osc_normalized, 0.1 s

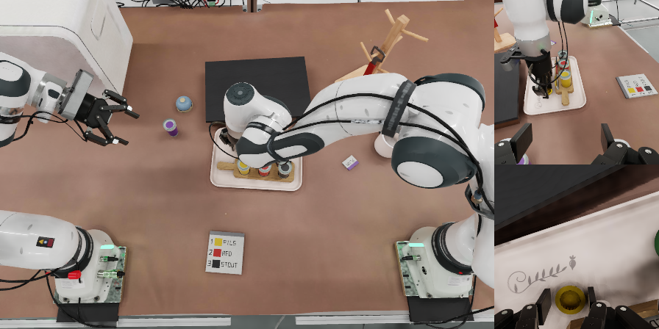R 345 60 14, 0 0 -100, -33 -94 0, 47. L 302 348 260, -19 -76 -62, -97 25 0, 78. Camera -96 26 1037, 35 1 -94, -1 -100 -2

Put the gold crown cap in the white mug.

[-0.002, -0.003, 0.000, 0.000, 0.000, 0.000, 0.86, 0.000, 0.000, 0.000, 0.000, 0.000, 0.000, -0.78]
